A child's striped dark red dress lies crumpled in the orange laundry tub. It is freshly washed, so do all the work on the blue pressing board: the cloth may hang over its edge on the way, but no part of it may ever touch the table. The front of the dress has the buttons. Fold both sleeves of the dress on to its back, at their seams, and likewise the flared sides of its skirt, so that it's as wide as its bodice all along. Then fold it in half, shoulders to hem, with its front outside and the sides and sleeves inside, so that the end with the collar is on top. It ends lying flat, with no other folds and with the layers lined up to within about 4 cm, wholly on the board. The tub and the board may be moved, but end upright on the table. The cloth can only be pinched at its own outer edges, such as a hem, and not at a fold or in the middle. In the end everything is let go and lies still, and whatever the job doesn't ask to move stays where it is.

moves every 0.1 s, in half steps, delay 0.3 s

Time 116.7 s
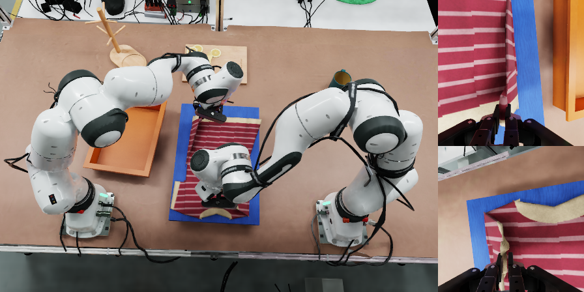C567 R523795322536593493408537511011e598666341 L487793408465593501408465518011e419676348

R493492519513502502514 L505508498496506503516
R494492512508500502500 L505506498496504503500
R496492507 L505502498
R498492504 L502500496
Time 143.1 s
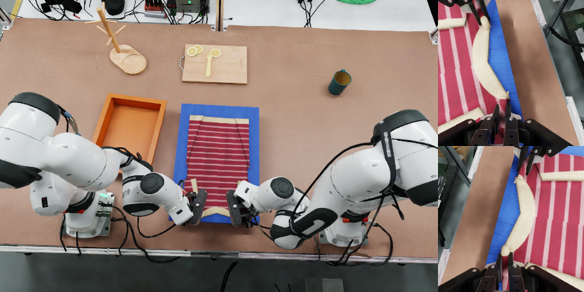C567 R523803303467594493481501598012e615655306 L483802303532594491473500404012e390655316

R498358539506504514490e687532310 L496378543498494490490
R477332540507504522490 L493370557496492489490
R479336545507504522490 L488370568494490490490
R488344568500508518490 L486366589490488493490
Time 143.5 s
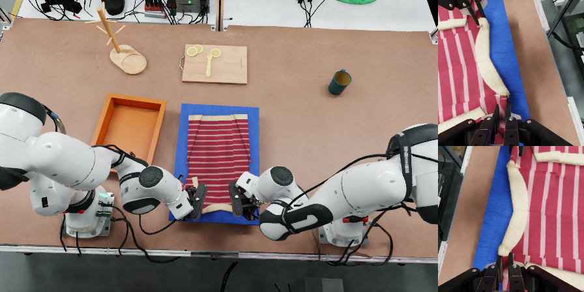C567 R527797311470595491485505599012e623656295 L484793308534594491475500403012e382654315

R490346585495508515490 L488360604488486492490
R491354597489508512490 L491362610484486492490
R490362603487508512490 L495366612481488493490
R484378597487504512490 L497388602481490493490
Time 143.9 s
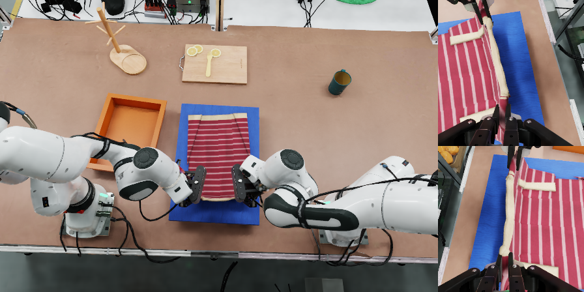C567 R526777322464593492490505599012e639660280 L484776323537592491482497402011e365654312

R480394588487502512490 L500408592480492494490
R477406580488500510490 L503424582482494495490
R475424553491496509490 L502440553487498495490
R473434553489496508490 L506446555487498495490
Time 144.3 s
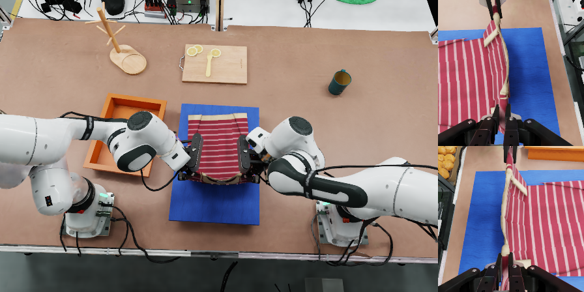C567 R528766337462592489497511599012e641661279 L483764338539591487488491401011e358654312

R471440562487496507490 L507452562484498496490
R470440577485496508490 L508454576481496497490
R468444562487494509490 L511460562483498498490
R469452570487496509490 L514466565483498498490
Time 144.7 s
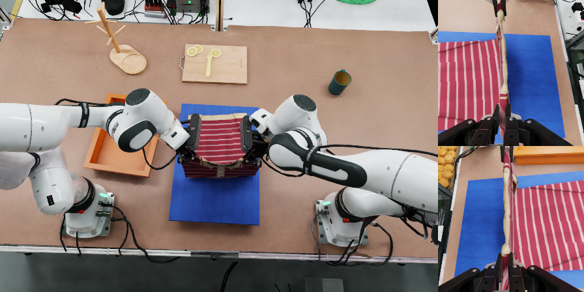C567 R529761347461591486501516599012e638659283 L483759348540590483491485402011e358654314

R469458574485496508490 L516472569483498498490
R473460585485496508490 L517474581481498497490
R470460568489494508490 L516474562484498496490
R471466575487494507490 L519480564482498495490
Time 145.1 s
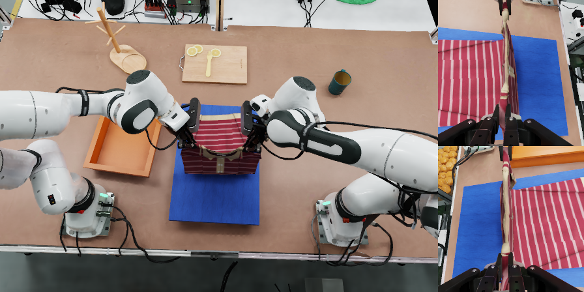C567 R529759358460589479504524597012e632656292 L482757361540589478495478403011e362653318

R472474578487496507490 L521484565480498494490
R473478587486496506490 L521486573478498495490
R474474574489496508490 L521482560480498494490
R472482578487496507490 L524490564480498494490
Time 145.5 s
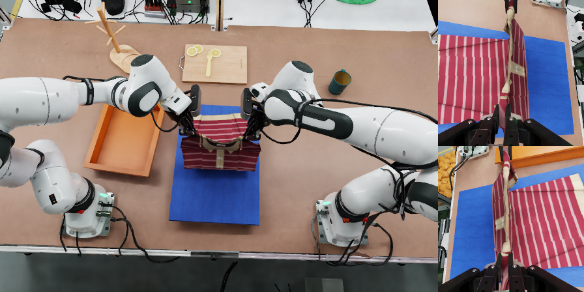C567 R529759367460588475506530595012e628654302 L482759371539589474498473404011e368653323

R474490581487496507490 L525496565479498492490
R475496588488496505490 L525500571479496494490
R475506593487496504490 L524510577479496494490
R474514595486496506490 L525516578479496494490
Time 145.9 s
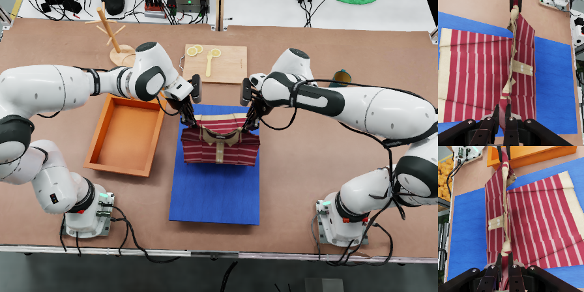C567 R529763379460586469509538592012e623654316 L482762383538587468502465406011e378654330

R474520590486496506490 L528520573479498494490
R475528588487496504490 L530526569479498494490
R476532587487496504490 L531530567479498494490
R477526576487496503490 L530524560481498493490
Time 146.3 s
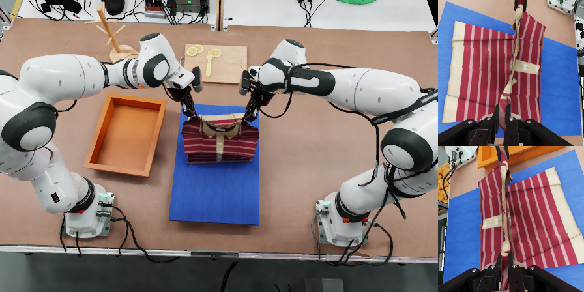C567 R529770390459583463512545588012e619656331 L482770395537585462506457410011e388657339

R478532574487498503490 L530530556480498494490
R480536571488498501490 L529532553480498494490
R480522557492498503490 L527516539486498493490
R481522551493498501490 L527516534487498491490
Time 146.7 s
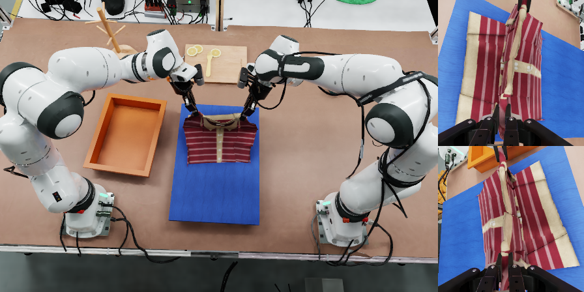C567 R529779399460581457513552584012e616662346 L482780404536583456509450414011e398663348

R480518544495498502490 L528512525488498492490
R482514540496498500490 L528506521488498492490
R483504534 L527492514489500490490e506518528
R484500532 L527490514490500488490e502516526
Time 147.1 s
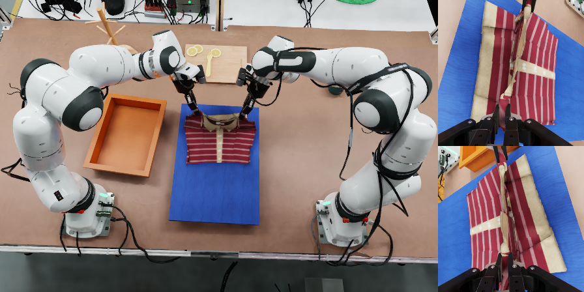C567 R528788404460578453514556581012e614667356 L482789409534581453512446416011e404669355

R483498529500498500490 L528488512492498489490
R485494530500498500490 L523490512494498490490
R484494528 L524494510494498490490
R485496529500498500490 L525498508495500493490
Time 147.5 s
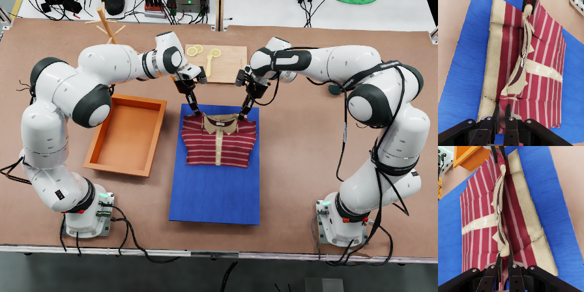C567 R528792405460578451515558580012e613670360 L482792410534580451513444418011e406672358

R488500528 L526500506493500492490
R490502529 L525500508495500493490
R490504529502496501490 L524504510495498493490
R491502527 L522502509497498492490
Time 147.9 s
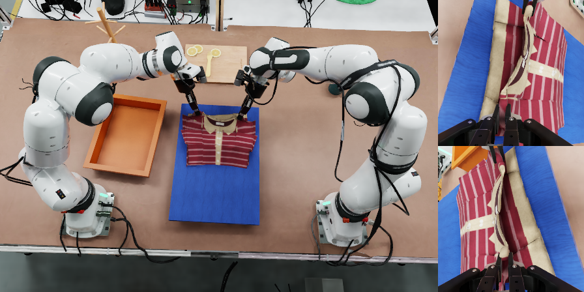C567 R527793406460577450516560578011e612672362 L483794411534579449513442419011e407673360

R491502527504496500490 L521502508497498492490
R491500527506496501490 L519500507499498493490
R492500525506494501490 L519500507499500493490
R492498525507494499490 L519500507499500493490
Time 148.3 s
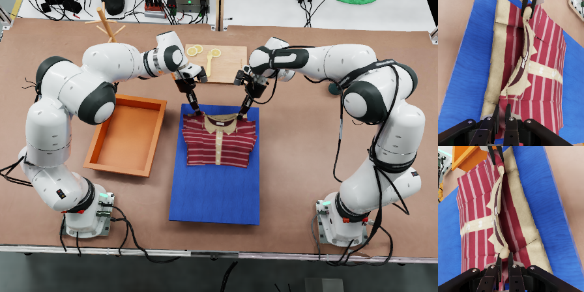C567 R527794407460576448517562577011e612673363 L483794411535578448513441420011e408674361

R492498525507494499490 L520500506499500493490
R494498521506496501490 L520498506499500493490
R494500517 L520498506501500494490
R495500509 L520498506501500494490
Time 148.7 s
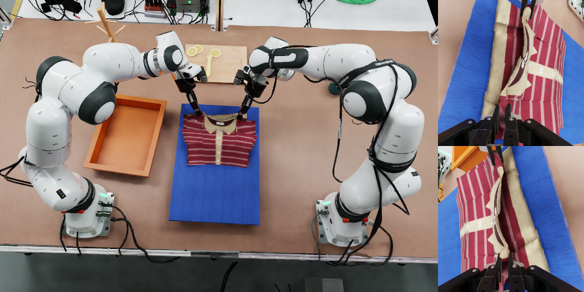C567 R527794408461576448516561578011e612674364 L483794412535578448513441421011e408675361

R498500504 L519498507501500494490
L519498507501500494490
L519498507501500494490
L518498505501500494490
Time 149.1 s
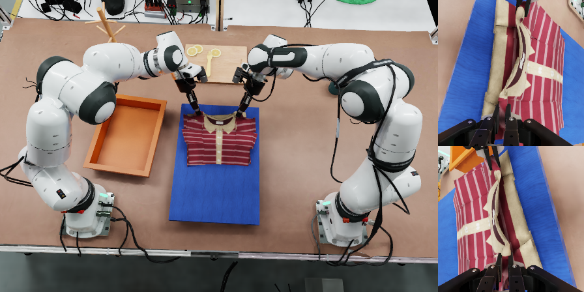C567 R526794410461577450516560579012e611674364 L483794411535578448513441421011e408675361

L518498505501500494490
L518498505501500494490
L518498505501500494490
L518498505501500494490
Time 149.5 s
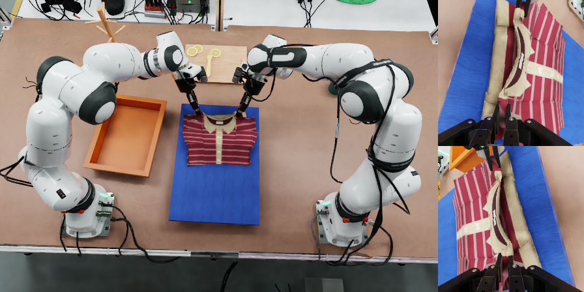C567 R526794410461577450515559579012e611674364 L483794412535578448513441421011e408675361

L518496505501500494490
L518496505501500494490
L518496505501500494490
R502498496500500500520 L518496505501500494519
R501498498500500500520 L517496506501500494519
R501498498500500500520 L518496505501500494519
R499496497500500500509 L520492506499500493510
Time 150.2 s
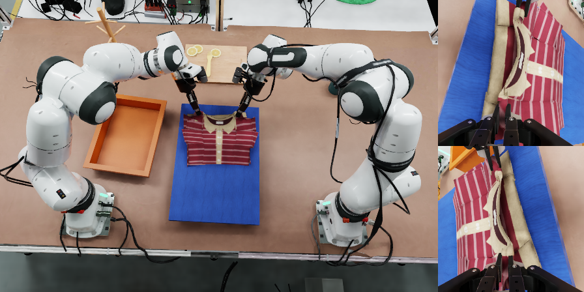C567 R526794410461577450515559579012e611674364 L483795412535578448513441421011e408675362

R496492500 L522480505500500491500
R493490501 L522474505500498491500
R495490502 L514476503499498493500
R495490502 L505482498
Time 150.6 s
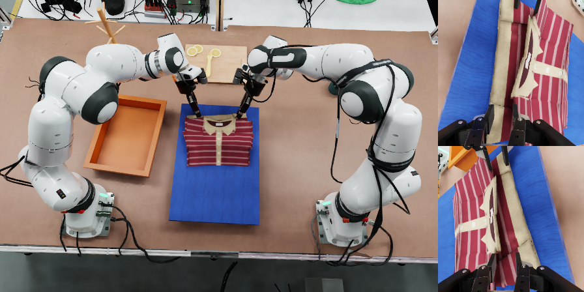C567 R527795410461577449515559579031e611674364 L484797412535578448513441420030e409676362

R495490502 L498488495
R496490500 L495490493
R496492498 L495492493
R510462512 L484460505
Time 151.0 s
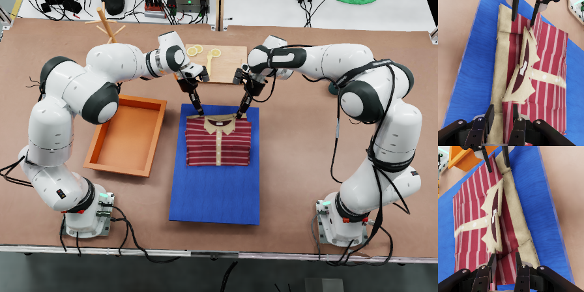C567 R527795410461577450514559579031e611674364 L486795413537577448512441420030e409676362

R522430523 L475430519502502501500
R533402523509496496500 L468404524511508501500
R543386522517492493500 L461392523520514506500
R545382509525488490500 L455392513529522510500
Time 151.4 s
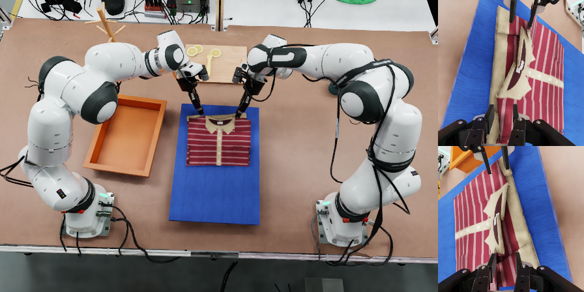C567 R526790412461577450513558580031e612672362 L485790414539576448510440421030e406674361

R544384498528486489500 L454394506532526512500
R544390489529484488500 L455400500536528514500
R545398482529482488500 L454406497535528515500
R536434482519488489500 L462442494525520513500
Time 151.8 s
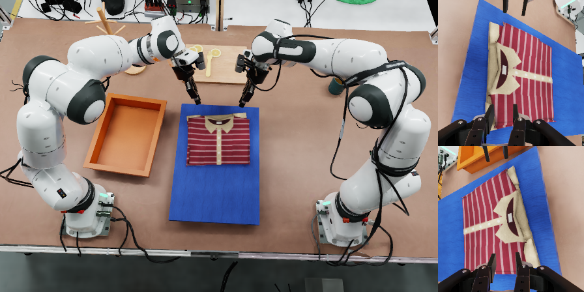C567 R530774416465583457509549587031e614667355 L482774417535581453503449414030e401668356

R526468484511494492500 L469474495516512513500
R521498486503498495500 L474504498508504511500
R516514490 L477520502505502512500
R514516494 L479520505505502512500
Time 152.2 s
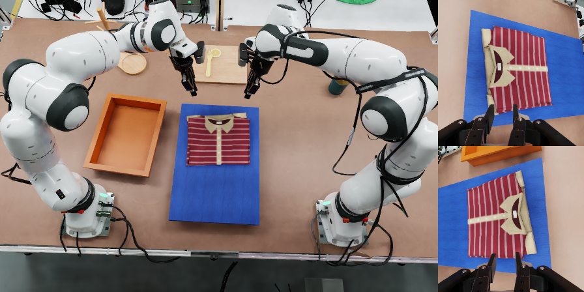C567 R533760415471589466504537593031e617661346 L480760417529587460494460408030e396663350

R513514497 L483516507506502510500
R509508500 L489512508505500507500
R506504501 L495508506504500506500
R503502504 L499506506
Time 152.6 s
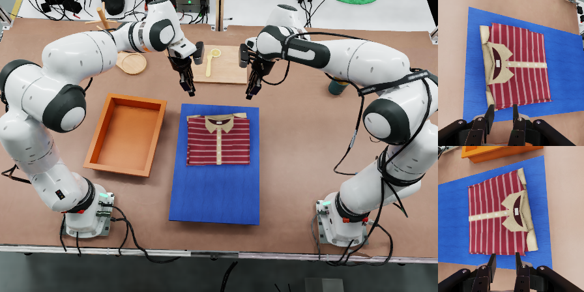C567 R535761413473590465504537593031e617660344 L477761416526588461494461408030e395662349

R503500504 L502504505
L504502505
L504502505
L503502504
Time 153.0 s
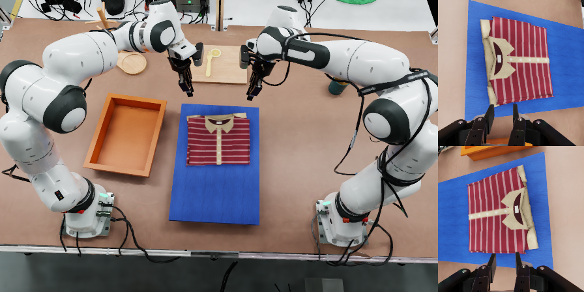C567 R535762413473590465504538593031e617660344 L476762416524589462494462408030e395662348

L503502504
hold
hold
hold
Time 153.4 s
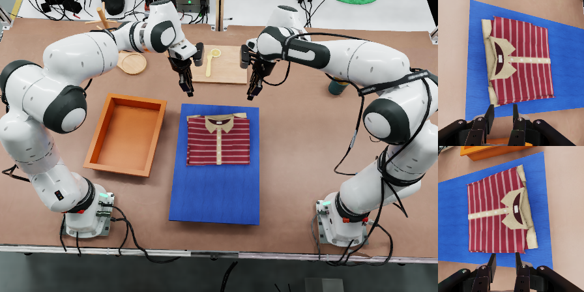C567 R536762413473590465504538593031e617660344 L476762417524589462495462408030e396662348

L503496504
L503496504
L502498501
hold
hold
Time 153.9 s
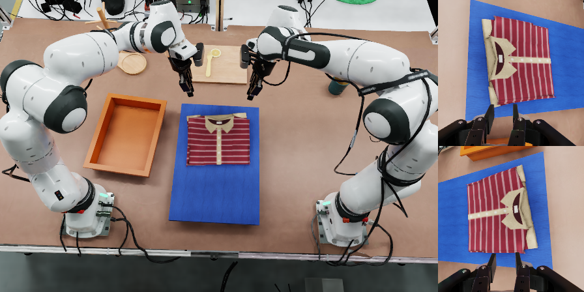C567 R536762414473590465504537593031e617660344 L477762417524589462495462407030e396662349

hold
hold
hold
hold
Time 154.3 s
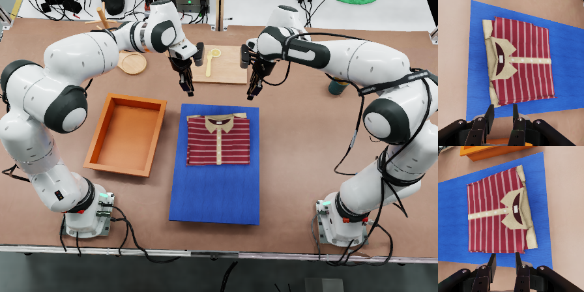C567 R536762414473590465504537593031e617660344 L477762417524589462495462407030e396662349

hold
hold
hold
hold
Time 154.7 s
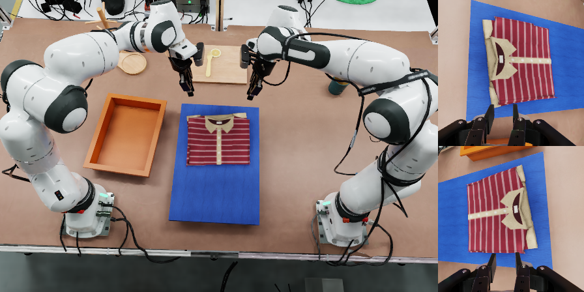C567 R536762414473590465504537593031e617660344 L477762417524589462495462407030e396662349

hold
hold
hold
hold
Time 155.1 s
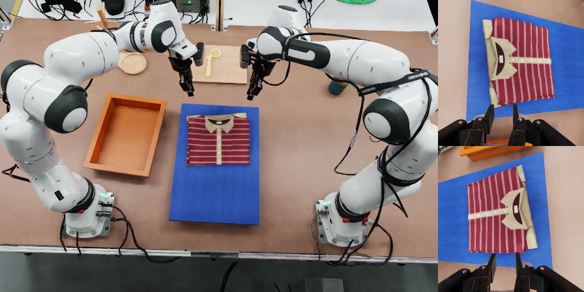C567 R535762414473590465504537593031e617660344 L477762417524589462495462407030e396662349

done
